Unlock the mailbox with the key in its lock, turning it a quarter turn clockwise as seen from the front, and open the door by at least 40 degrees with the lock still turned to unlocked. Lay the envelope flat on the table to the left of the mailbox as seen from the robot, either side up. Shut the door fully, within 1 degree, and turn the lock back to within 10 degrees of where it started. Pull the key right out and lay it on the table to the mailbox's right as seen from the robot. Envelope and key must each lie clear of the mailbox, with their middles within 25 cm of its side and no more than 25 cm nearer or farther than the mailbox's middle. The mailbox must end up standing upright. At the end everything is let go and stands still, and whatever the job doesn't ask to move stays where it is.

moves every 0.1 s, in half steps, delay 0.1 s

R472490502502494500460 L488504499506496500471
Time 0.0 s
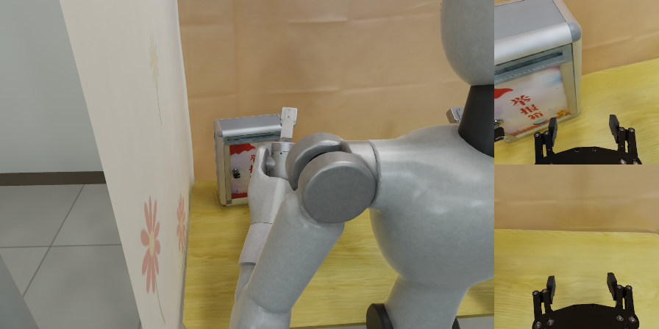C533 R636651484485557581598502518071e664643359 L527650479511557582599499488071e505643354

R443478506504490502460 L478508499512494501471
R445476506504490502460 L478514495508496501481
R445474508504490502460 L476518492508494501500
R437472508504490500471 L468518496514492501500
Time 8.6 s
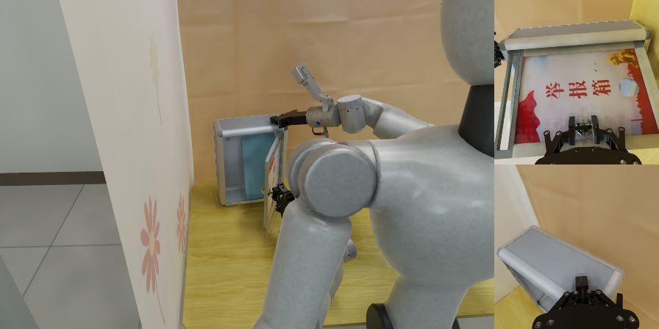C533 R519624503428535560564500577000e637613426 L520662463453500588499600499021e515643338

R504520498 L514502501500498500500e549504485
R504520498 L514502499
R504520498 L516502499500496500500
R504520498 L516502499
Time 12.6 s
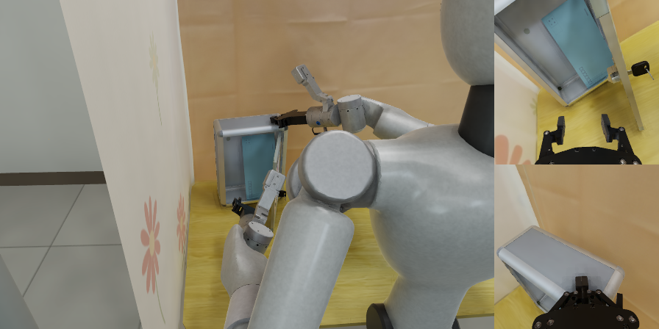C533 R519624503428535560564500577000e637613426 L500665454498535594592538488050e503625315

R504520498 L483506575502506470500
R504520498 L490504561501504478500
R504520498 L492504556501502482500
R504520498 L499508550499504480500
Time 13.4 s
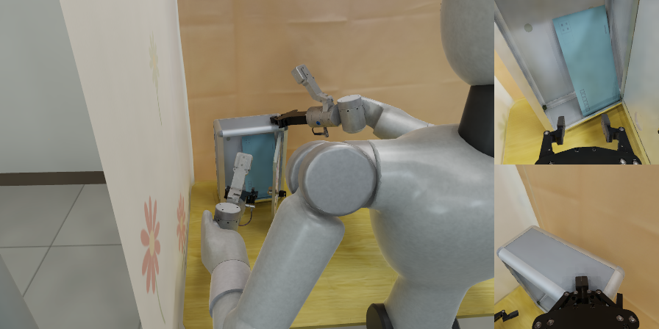C533 R519624503428535560564500577000e637613426 L497668475514532594598509482050e498636335

R504520498 L501504520498502494500
R504520498 L499502518500500494500
R504520498 L499502516500500494500
R504520498 L501504516501502492500
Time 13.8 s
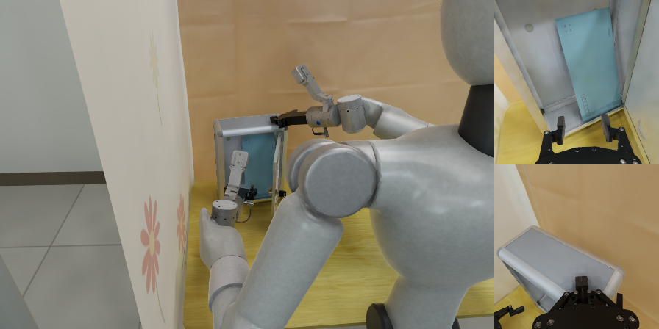C533 R519624503428535560564500577000e637613426 L496668478516531594598504481050e498637339

R504520498 L503502516500502494500
R504520498 L501502514500500496500
R504520498 L501500508
R504520498 L502502504
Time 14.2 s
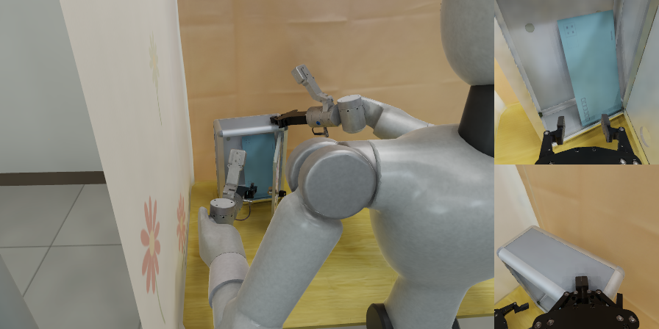C533 R519624503428535560564500577000e637613426 L496669481518530594598501481050e498638342

R504520498
R504520498
R504520498
R504520498
R504520498
R504520498
R504520498
R504520498 L506510524498504500500
R504520498 L511518549498508500500
R504520498 L510518565502510500500
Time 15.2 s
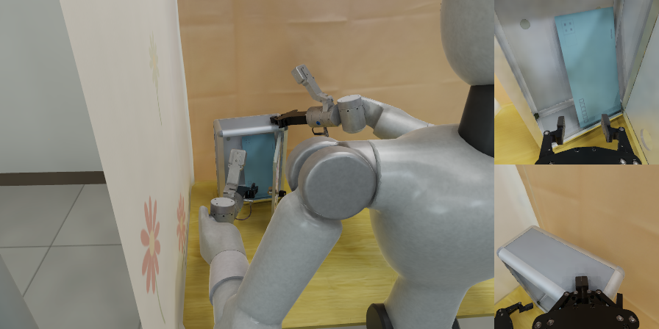C533 R519624503428535560564500577000e637613426 L498671484520531593598500479050e498639345

R504520498 L510516563502508500500
R504520498 L507514551
R504520498 L507508543502504500500
R504520498 L508508535
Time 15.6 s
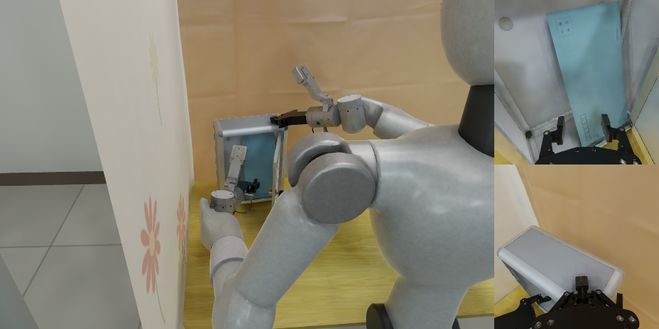C533 R519624503428535560564500577000e637613426 L500675495525531592597500474050e497640357

R504520498 L504506528
R504520498 L505504522500502502500
R504520498 L503504518
R504520498 L501500512
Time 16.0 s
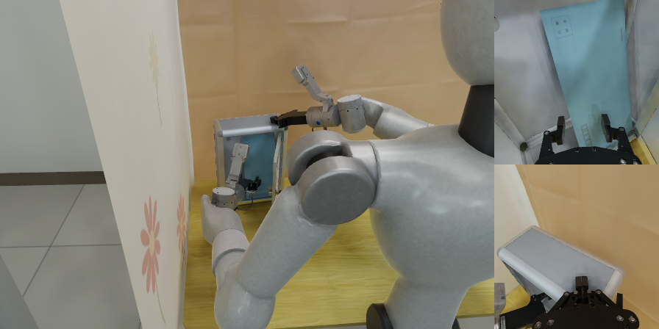C533 R519624503428535560564500577000e637613426 L501676500526531591596500473050e498640363

R504520498 L501502510
R504520498 L503502512
R504520498 L505502514
R504520498 L505502514
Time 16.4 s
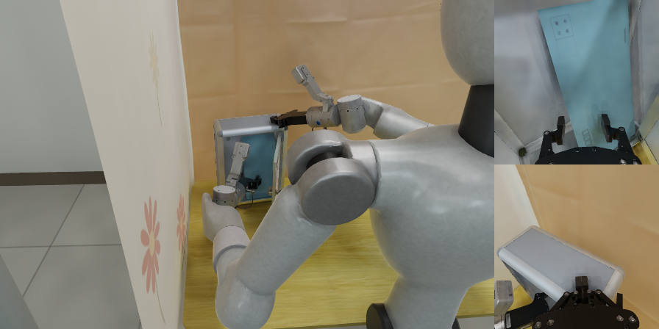C533 R519624503428535560564500577000e637613426 L501677503526531591596500473050e498640366

R504520498 L501502510
R504520498 L500500504
R504520498
R504520498
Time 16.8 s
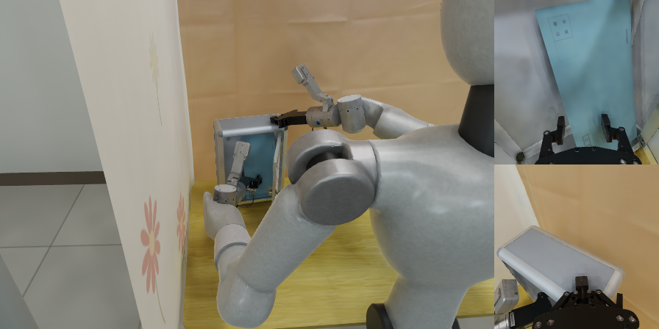C533 R519624503428535560564500577000e637613426 L502677504526531591596500472050e498640367

R504520498
R504520498
R504520498
R504520498
R504520498
R504520498 L500500500500502500486
R504520498 L500500500500502500486
R504520498 L498500500500500500491
R504520498
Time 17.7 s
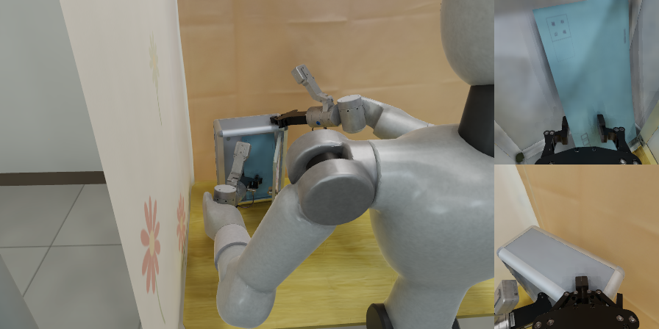C533 R519624503428535560564500577000e637613426 L502677504527531591596500472037e498640367

R504520498
R504520498
R504520498
R504520498 L500498500500500500486
R504520498 L500498498500500500486
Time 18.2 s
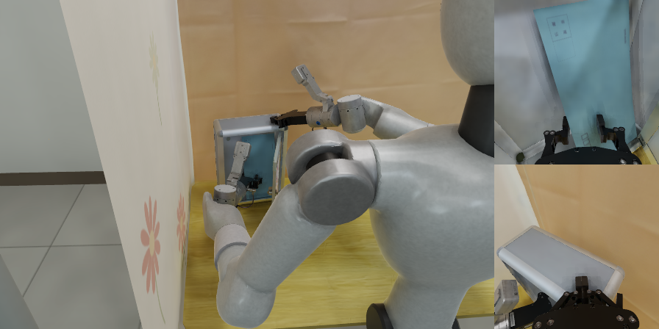C533 R519624503428535560564500577000e637613426 L502677504526531591596500472034e498640367

R504520498 L501496490496500500483
R504520498 L503494480490500501490
R504520498 L506490472484500505488
R504520498 L508486466477500509492
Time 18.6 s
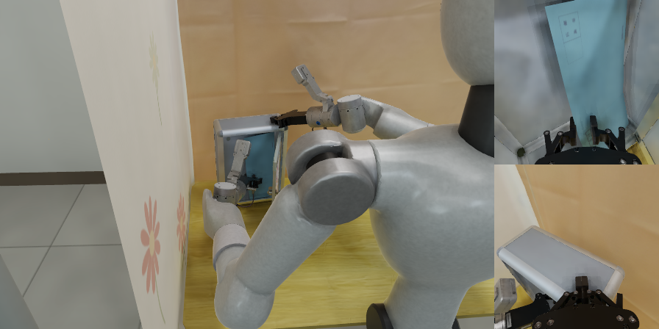C533 R519624503428535560564500577000e637613426 L502676502526536590596500472017e497640365

R504520498 L509482460471502510492
R504520498 L507476458467502510500
R504520498 L503472454475500508492
R504520498 L503472452486500507495
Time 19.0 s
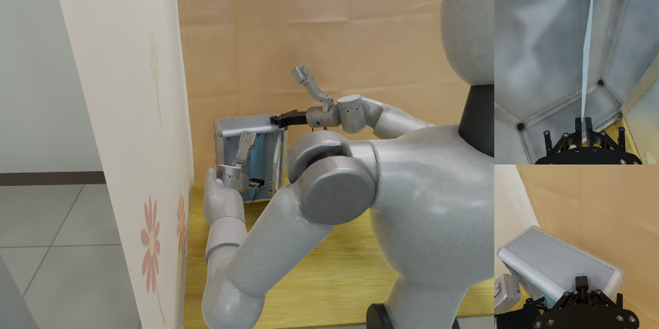C533 R519624503428535560564500577000e637613426 L503673493524556580596499472003e493638361

R504520498 L498484442492500503500
R504520498 L492486437
R504520498 L484494431504492498500
R504520498 L482498433508486499499
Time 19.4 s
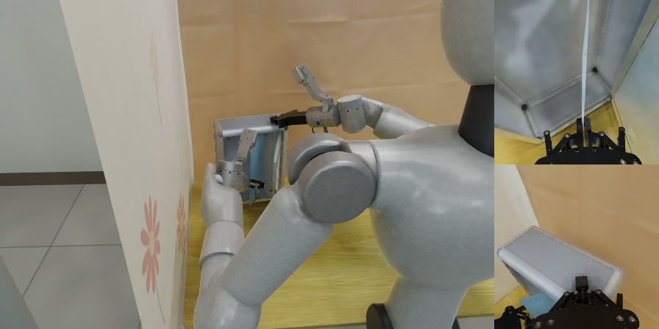C533 R519624503428535560564500577000e637613426 L502669482521559578596500473002e491636352

R504520498 L486504439506486498499
R504520498 L494502464504492498499
R504520498 L494500472504492498499
R504520498 L492498473506490498499
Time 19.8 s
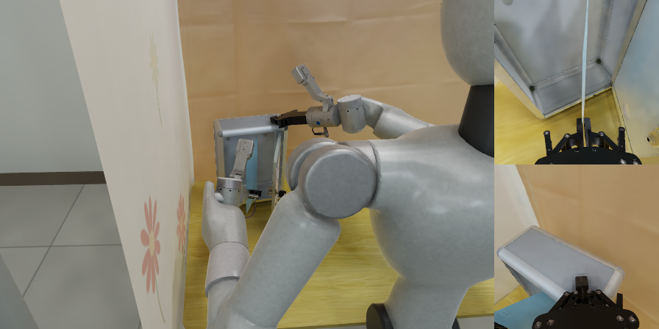C533 R519624503428535560564500577000e637613426 L499669472516555582598500481002e496636340

R504520498 L492502471506490498499
R504520498 L494500476504492500499
R504520498 L495500480502492500499
R504520498 L497498486504494500499
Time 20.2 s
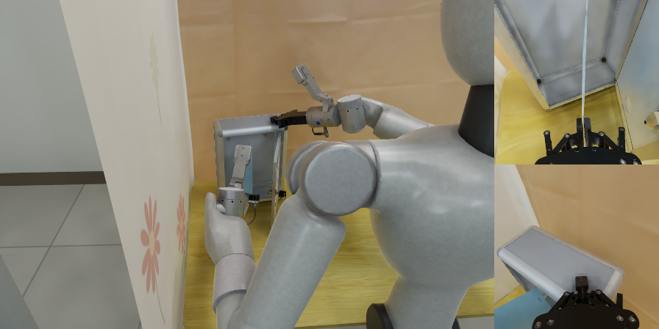C533 R519624503428535560564500577000e637613426 L498669467511552585599500488002e500636333

R504520498 L497498486504494500499e507494480
R504520498 L495500484502494500499
R504520498 L497500484502496498499
R504520498 L499498490
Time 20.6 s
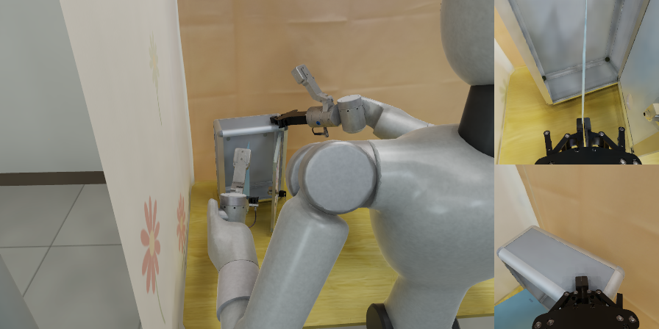C533 R519624503428535560564500577000e637613426 L497669465507550586600500492002e502635330

R504520498 L500498496
R504520498
R504520498
R504520498
R504520498
R504520498
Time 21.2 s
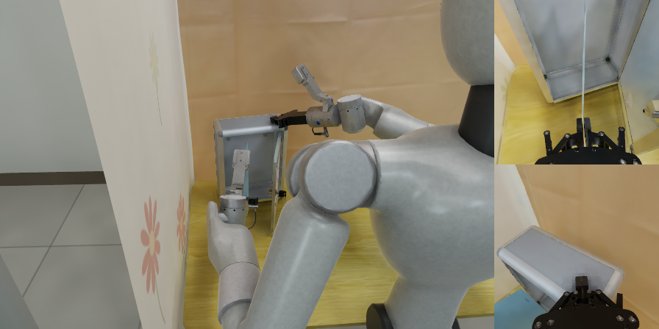C533 R519624503428535560564500577000e637613426 L496669464507550586600500492001e503635328

R504520498
R504520498
R504520498 L503500492507488490499
R504520498 L505498486511478479499
R504520498 L507502480512474473500
R504520498 L505498482512472473500
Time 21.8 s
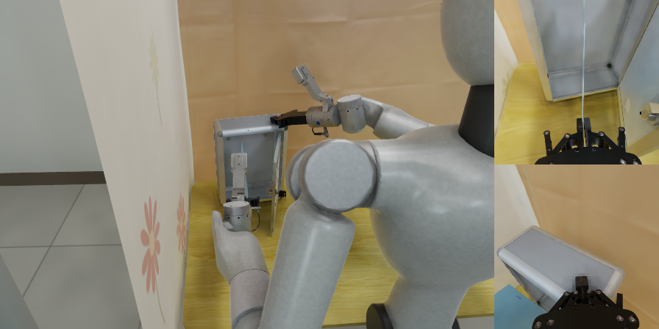C533 R519624503428535560564500577000e637613426 L497668462502545589599490502001e510636326

R504520498 L507502480512474473500
R504520498e502502498 L505500488507486484500e521494485
R504520498e502502498 L500502496500496496500e479490491
R504520498 L502500494505490490500
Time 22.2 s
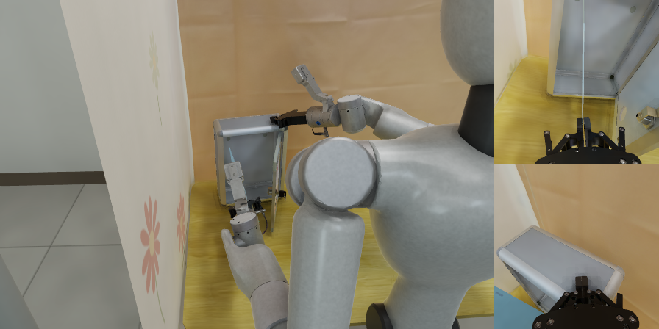C533 R519624503428535560564500577000e637613426 L498668459495539592596475516001e521636322

R504520498e502502498 L504500494505490488500e505494488
R504520498 L507504488507484482500
R504520498e502502498 L503500492507490490500e501492488
R504520498 L507506488507486484500e511492487
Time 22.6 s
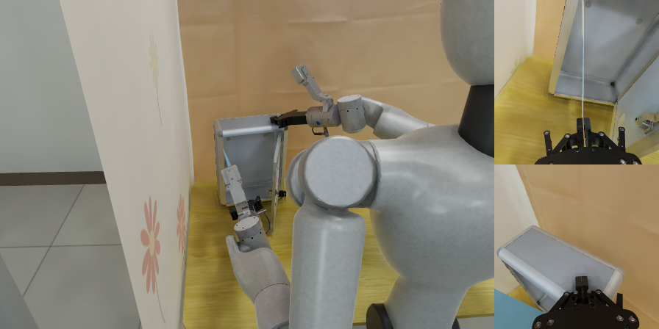C533 R519624503428535560564500577000e637613426 L498668458490535593591466522001e521635320

R504520498e502502498 L503504492505490490500e495492490
R504520498e502502498 L504508494e480492493
R504520498 L503508492503490490500
R504520498e500502498 L503508492503490490500e498494494
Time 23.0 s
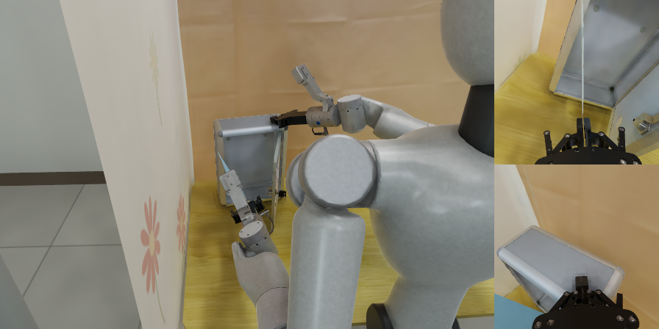C533 R519624503428535560564500577000e637613426 L498668457486533593587459527001e521633318

R504520498 L505510488507486482500
R504520498e500502498 L503506492505490488500e494494494
R504520498 L505514488505486484500
R504520498e500502498 L502508494505492490500e490496495
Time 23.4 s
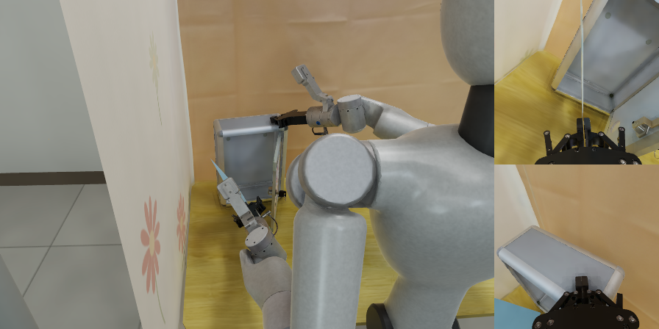C533 R519624503428535560564500577000e637613426 L498668455480530593579449533001e522633316

R504520498 L505516488505486484500
R504520498e500502498 L501512492503490490500e490496497
R504520498e500502498 L504512494498496496500e472494498
R504520498 L502510494505490490500
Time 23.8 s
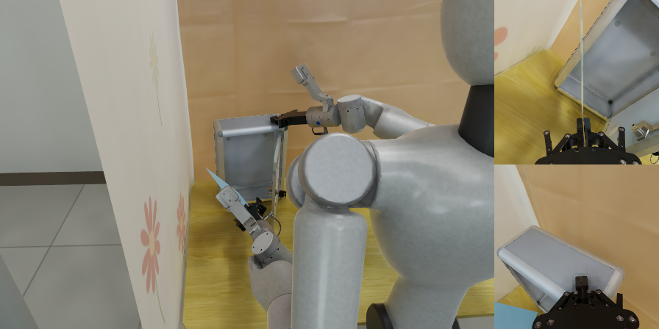C533 R519624503428535560564500577000e637613426 L498669454475528593572441537001e522632316

R504520498e500502498 L502508494505490488500e496498500
R504520498 L505514490505486484500
R504520498e500502498 L502508494505492490500e490498501
R504520498 L505516492505486484500
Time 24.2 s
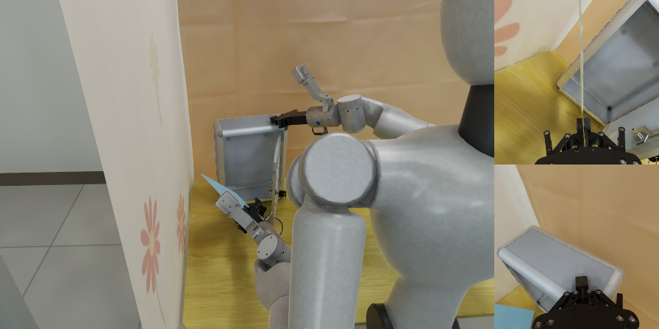C533 R519624503428535560564500577000e637613426 L498669453470526592563434540001e521632316

R504520498e500502498 L500512494505490490500e490502503
R504520498 L506514494507486484500
R504520498e500502498 L502508498505492490500e490502505
R504520498 L504512496505486484500
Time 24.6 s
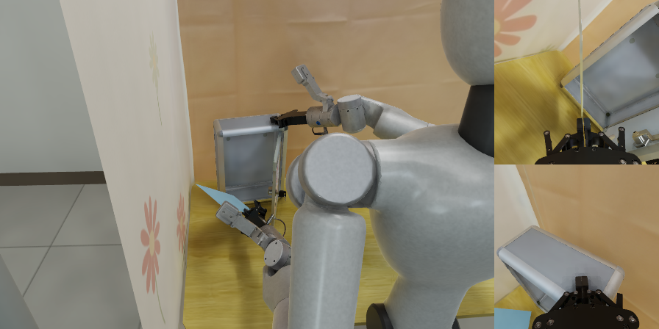C533 R519624503428535560564500577000e637613426 L499671451464526590552425542001e522632316

R504520498 L502512496509480481500
R504520498e500502498 L506512498507486484500e497508510
R504520498 L504510500507486484500e489508513
R504520498e500502498 L504506500505492492500e483506511
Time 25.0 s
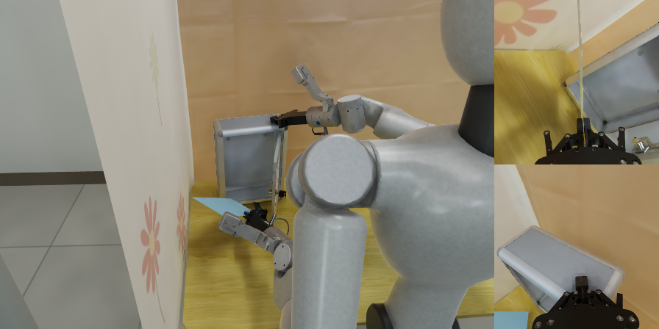C533 R519624503428535560564500577000e637613426 L498672450456525586537418543001e524634318

R504520498 L506510500507488486500
R504520498 L502514500509480479500
R504520498e500502498 L504510502507486486500e497510516
R504520498 L504508502509486487500e487510517
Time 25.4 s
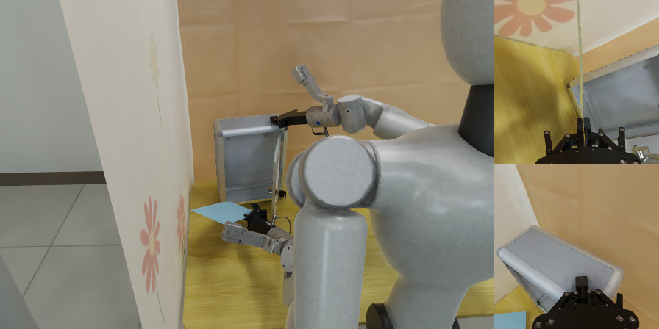C533 R519624503428535560564500577000e637613426 L499674450450526583524412542001e525635320

R504520498e500502498 L502506502505492490500e479506513
R504520498 L502508504507490486500
R504520498 L498510506511482481500
R504520498e500502498 L500508504507486486500e497512520
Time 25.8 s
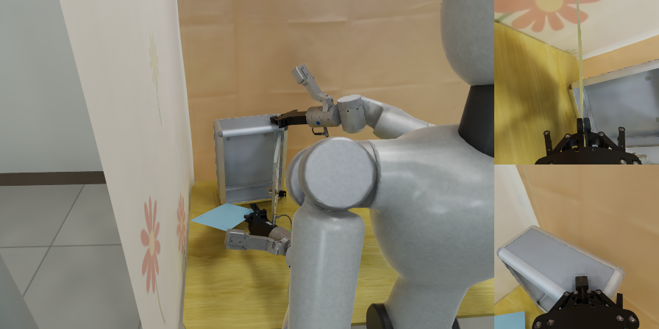C533 R519624503428535560564500577000e637613426 L499675450444527578508408537001e523637323

R504520498 L496508504507486484500e489512521
R504520498e500502498 L498504506505492490500e483508517
R504520498 L497504508507488488500
R504520498e500502498 L496506504505492490500e495508516
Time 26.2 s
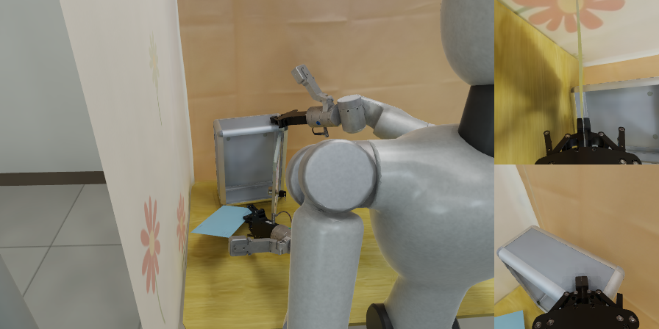C533 R519624503428535560564500577000e637613426 L498676450440530574495406534001e523639326

R504520498e500502498 L498504502e477504513
R504520498 L494504506507490492500
R504520498e500502498 L495502508507490492500e501508514
R504520498 L492506505507486486500
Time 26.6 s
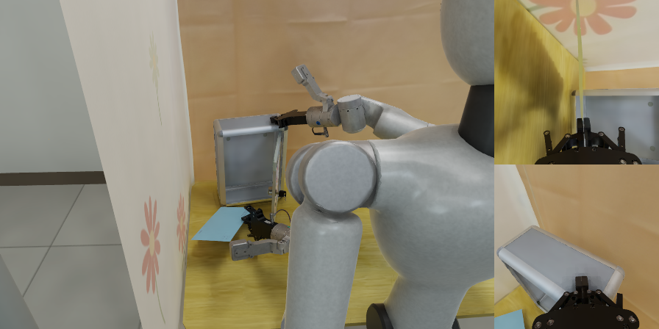C533 R519624503428535560564500577000e637613426 L497677451438531572488405530001e523640329

R504520498e500502498 L492506503505492490500e499506510
R504520498e500502498 L496502502e483502509
R504520498 L488504503505490492500
R504520498e500502498 L490502505507492492500e501506512
